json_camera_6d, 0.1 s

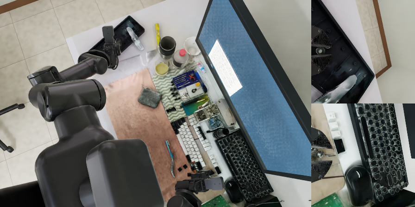R 276 359 1114, 61 8 79, 15 97 -21, 23. L -223 -345 1263, -4 -54 84, 100 -5 1, 15. Camera 1199, 0 -21 -98
{"right": {"position": [0.276, 0.359, 1.114], "rotation": [0.780, -0.244, -0.576, 0.146, 0.966, -0.212], "gripper": 0.023}, "left": {"position": [-0.223, -0.345, 1.263], "rotation": [-0.040, -0.838, -0.543, 0.998, -0.055, 0.010], "gripper": 0.015}}

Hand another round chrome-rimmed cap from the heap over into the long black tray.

{"right": {"position": [0.275, 0.361, 1.119], "rotation": [0.781, -0.244, -0.575, 0.145, 0.966, -0.213], "gripper": 0.024}, "left": {"position": [-0.224, -0.343, 1.270], "rotation": [-0.038, -0.840, -0.541, 0.998, -0.054, 0.013], "gripper": 0.000}}
